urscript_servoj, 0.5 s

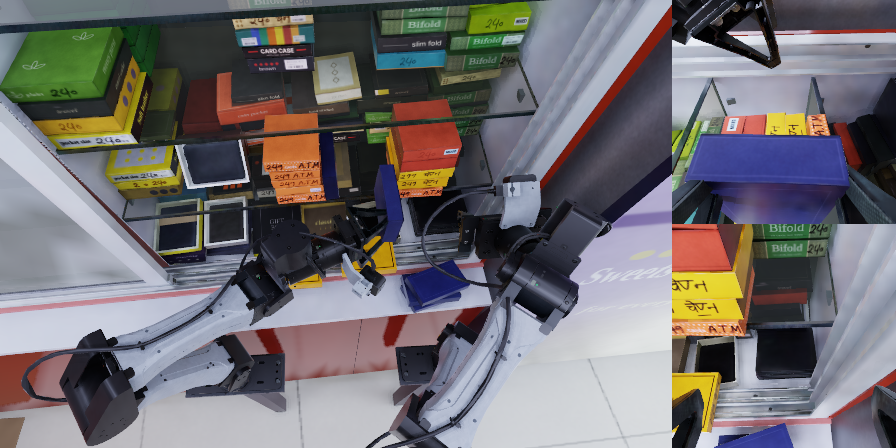R joints -41 40 66 -66 -35 -27, 193 -271 314, 85 2 -53, 3 -100 2, 98. L joints -53 57 36 20 14 90, 185 -85 304, 39 -92 -1, 0 1 -100, 68. Camera -147 15 896, 50 -2 -87, -5 -100 -1
servoj([-0.7110, 0.6927, 1.1575, -1.1586, -0.6041, -0.4692]) # right
rq_move(0) # right
servoj([-0.9252, 0.9933, 0.6250, 0.3572, 0.2509, 1.5734]) # left
rq_move(80) # left

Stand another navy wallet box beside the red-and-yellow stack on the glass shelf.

servoj([-0.6895, 1.2550, 0.7298, 0.5300, 0.5085, 1.5751]) # left
rq_move(105) # left
